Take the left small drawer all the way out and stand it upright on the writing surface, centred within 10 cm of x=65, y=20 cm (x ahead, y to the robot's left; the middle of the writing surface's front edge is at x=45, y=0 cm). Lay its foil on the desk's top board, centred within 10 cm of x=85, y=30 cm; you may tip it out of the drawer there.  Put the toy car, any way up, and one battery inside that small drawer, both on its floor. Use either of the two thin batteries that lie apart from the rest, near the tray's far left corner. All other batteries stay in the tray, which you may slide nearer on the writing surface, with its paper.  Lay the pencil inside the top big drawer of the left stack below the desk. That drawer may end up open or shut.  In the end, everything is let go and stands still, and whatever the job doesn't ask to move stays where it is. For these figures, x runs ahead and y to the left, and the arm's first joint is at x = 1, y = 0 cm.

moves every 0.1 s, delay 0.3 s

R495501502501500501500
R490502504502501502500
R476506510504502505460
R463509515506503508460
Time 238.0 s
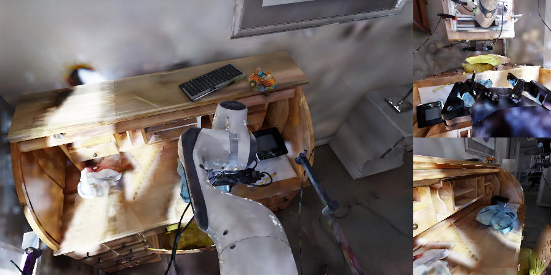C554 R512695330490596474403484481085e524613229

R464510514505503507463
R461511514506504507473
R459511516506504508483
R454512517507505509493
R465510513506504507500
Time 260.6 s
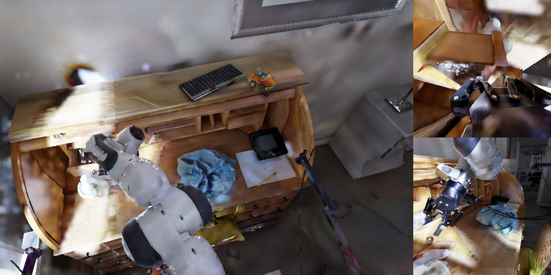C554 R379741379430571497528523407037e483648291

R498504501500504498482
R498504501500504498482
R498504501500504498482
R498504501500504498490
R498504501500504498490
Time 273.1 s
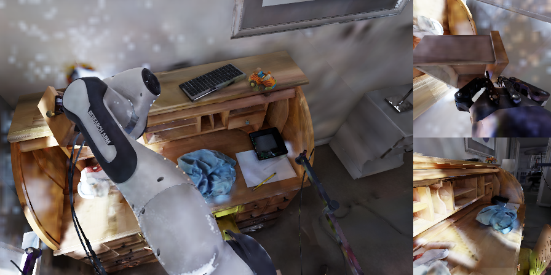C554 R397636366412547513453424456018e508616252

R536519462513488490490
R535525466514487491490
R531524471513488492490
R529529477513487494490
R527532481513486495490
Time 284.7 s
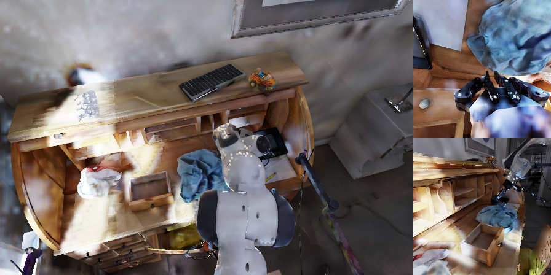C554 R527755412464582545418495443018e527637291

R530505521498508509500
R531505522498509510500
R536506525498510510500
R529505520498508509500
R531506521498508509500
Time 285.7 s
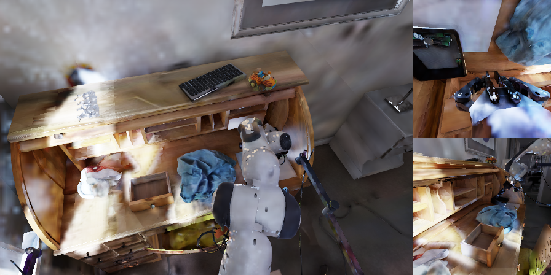C554 R552759427465578552409484463018e536651300

R535515525498506508500
R529513520498504507500
R527515519498503505500
R524516517498501504500
R523516515498501504500
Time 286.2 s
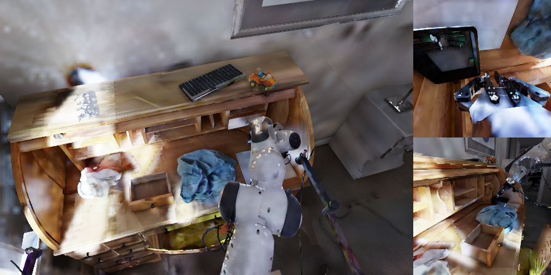C554 R564762436466576556407479472018e541661305

R521515513497500503500
R520514510497500503500
R518511508497500503500
R514508505497501503500
R513507503497501503500
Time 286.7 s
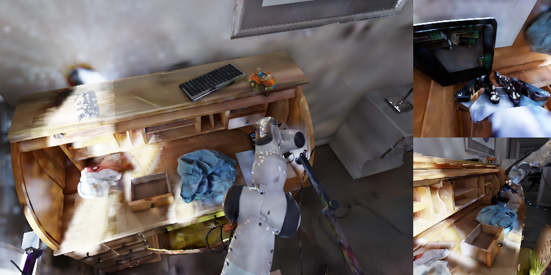C554 R571767442465575556407477473018e544673308

R512507501497501503500
R513507500497500503500
R514507500497500503500
R515507499497500503500
R513506498497501503500
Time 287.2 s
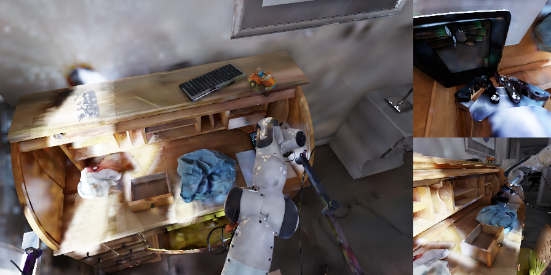C554 R573769445465575557406477473018e546680309

R511505496497501502500
R509504495496501502500
R508503494496501502500
R507502494496501502500
R507502493496500503500
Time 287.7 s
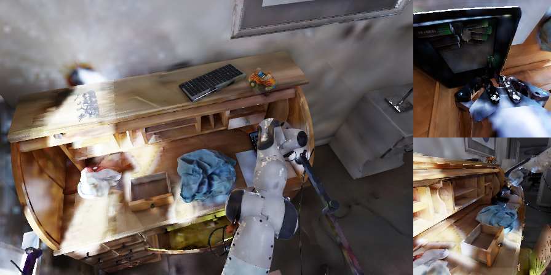C554 R575771447465574557407477473018e547685310

R507503493496500503500
R507503493496501503500
R508503492496501502500
R508503492496501502500
R508503492496501502500
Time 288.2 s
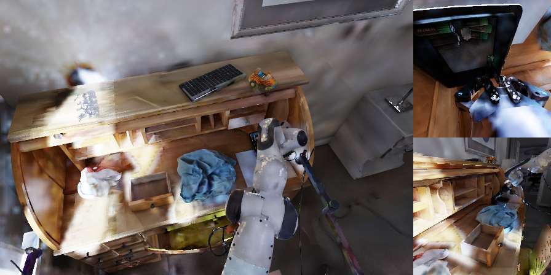C554 R575770447465574557407477472018e547686310

R508503492496501502500
R508503492496501502500
R508503492496501502500
R507502493497500502500
R505501496
R502500498
hold
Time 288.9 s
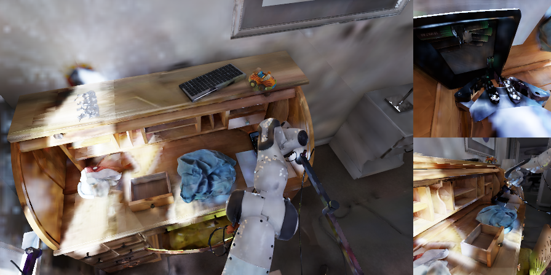C554 R576771446465575556407476474018e547686310

R498500501
R498500501
R498500501
R498500501
R498500501
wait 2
R498501501
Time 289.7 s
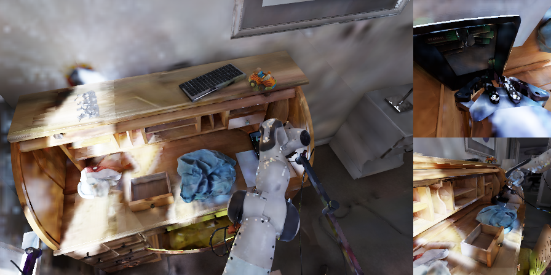C554 R578771445464575555407475474018e548687309

R497503501
R496508502
R494512504
R492516505
R490520507
R492519507
R494517507
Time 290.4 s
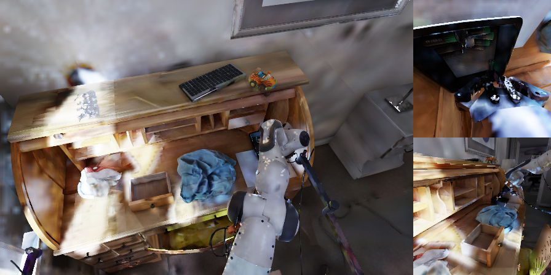C554 R577773445464576554407474474018e548689309

R497514506
R498512506
R501510506
R502508506
R505506506
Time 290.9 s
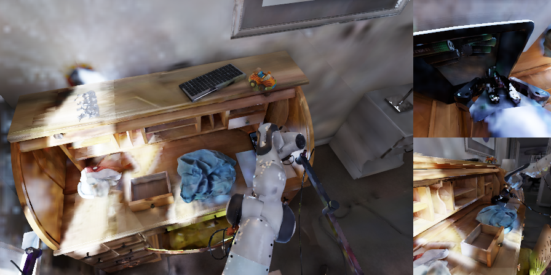C554 R575780446463576554407474473018e548695310

R507505505
R508503504502501496500
R509503503503501492500
R509503502504501488500
R508503502504500485500
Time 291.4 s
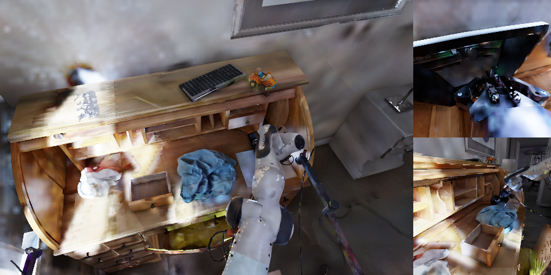C554 R576782447464576554407474474018e548700310

R506504499503499484500
R505503496503499484500
R505503494501499487500
R504503492500500490500
R504502491500500493500
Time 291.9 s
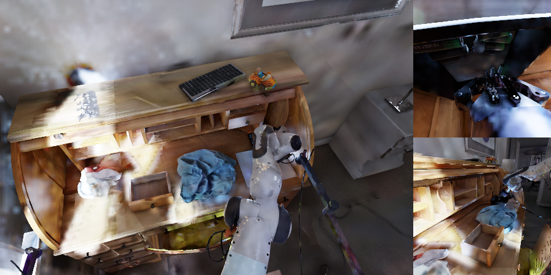C554 R578782450471576559405484474018e546700310

R504502491499500494500
R504502491499500495500
R503502491499500496500
R503502491499500496500
R502502492499500496500
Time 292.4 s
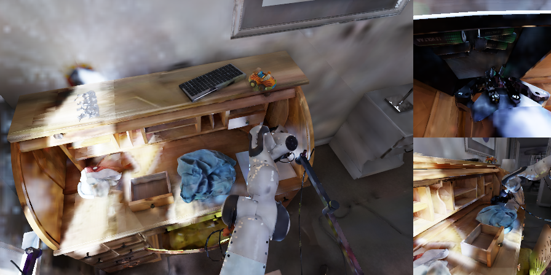C554 R579782451478577560404493473018e544697311

R502502492499500496500
R502502492499499496500
R502502492499499496500
R502502492499500496500
R502502492499500496500
R502502492499500496500
R502502492499500496500
R502502492499500497500
R502502492499500497500
R500503492
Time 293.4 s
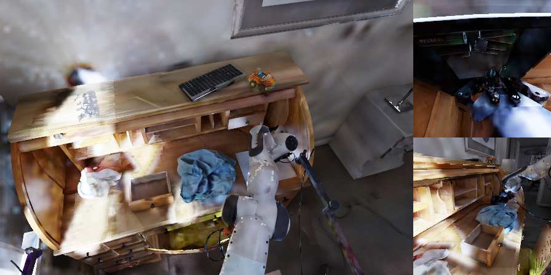C554 R579783450478577560404494473018e544697311

R500505492
R499506492
R499506492
R499506492
R499506492
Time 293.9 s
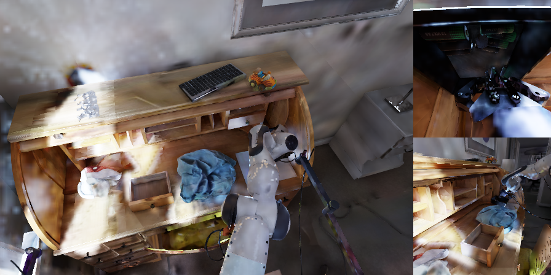C554 R579782450479577560404495473018e544696311

R499506492
R499506492
R499506493
R498506493
R499505495
R499505496
R499505497
R499505497
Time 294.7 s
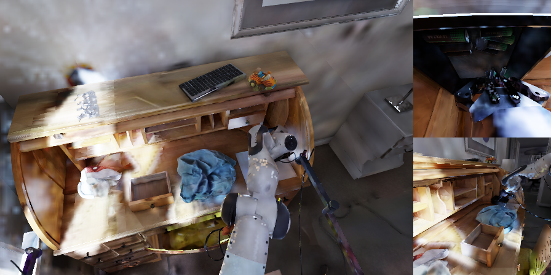C554 R579782449481578560404497473018e544694311

R499505497
R499505497
R499504498
R499504498
R499504498
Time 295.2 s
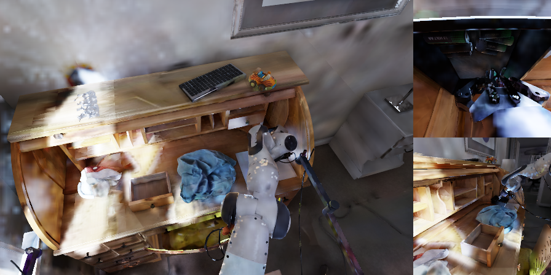C554 R579782449481578560404497473018e544693311

R499505498
R499505498
R499505498500500500482
R499505498500500500482
R499504498500500501485
R499504498500500501491
R499504499500500501491
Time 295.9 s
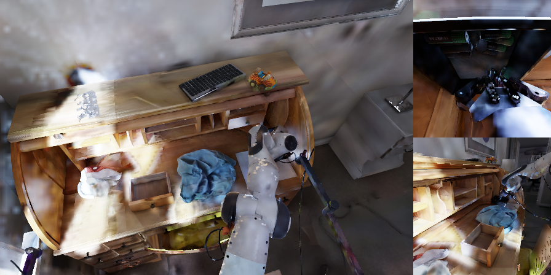C554 R580782449481578559404497473012e544693311

R499504499500500501491
R499504498
R499504498
R499504498
R499504499
R499504499
R499504499
R499504499
R499504499
R499504499
R499504499
R499503499
R499502500
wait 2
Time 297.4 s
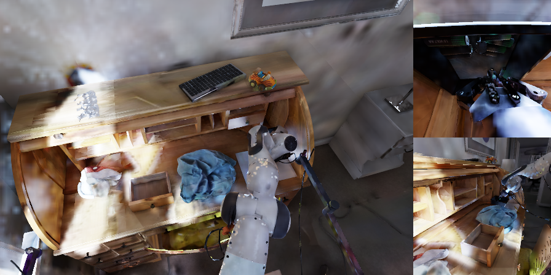C554 R579782448481578559404497473009e544692311

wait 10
R500497499
R499493498
R499481495
R498469492
R496454487
R494444483
R483444476498500501491
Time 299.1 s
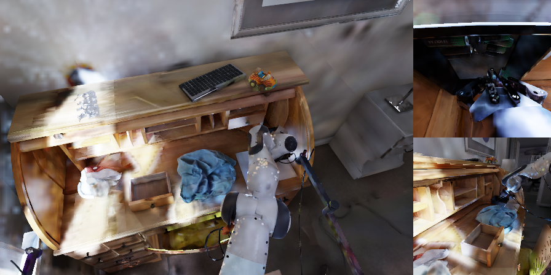C554 R579782448480578560404497473009e544690311

R473449469496500502491
R463462464494500503491
R456473461492500504491
R456481461492500504491
R456485461492501504491
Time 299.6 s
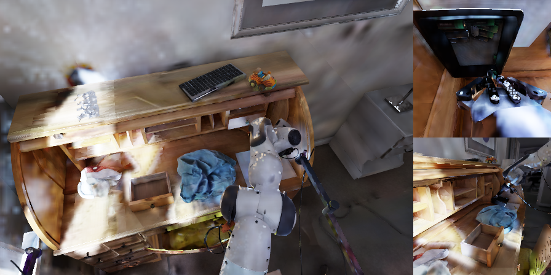C554 R576765445479578559404495472009e542674309

R457486462492501504491
R458485463492502504491
R469486471493502503491
R470486472493502503491
R469486471493502503491
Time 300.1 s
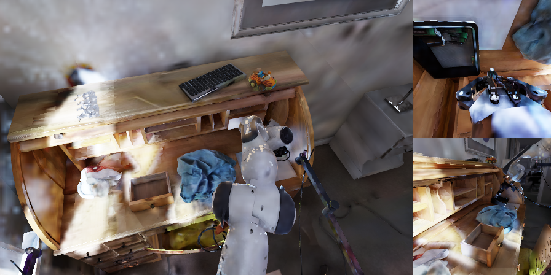C554 R560761435474581552405489469009e536658305

R465486468492502503491
R472487474493502502491
R470486473493501502491
R469485472492501502491
R465485469492501503491
